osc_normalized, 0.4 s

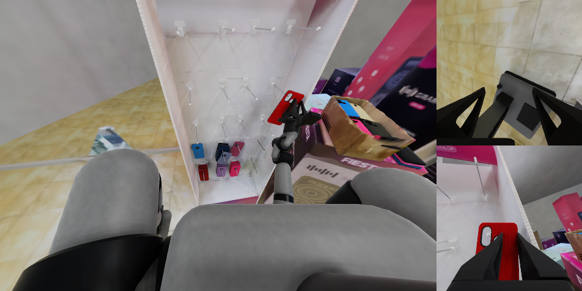R 552 -273 199, 72 -24 65, -9 -96 -26, 27. L -20 357 -422, -46 15 -87, 86 31 -40, 89. Base. Camera 64 60 446, 69 0 -72, 0 -100 0

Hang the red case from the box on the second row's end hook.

[0.192, 0.036, -0.037, 0.005, 0.004, 0.005, 0.56, 0.000, 0.000, 0.000, 0.000, 0.000, 0.000, -0.98, 0.000, 0.000, 0.000]
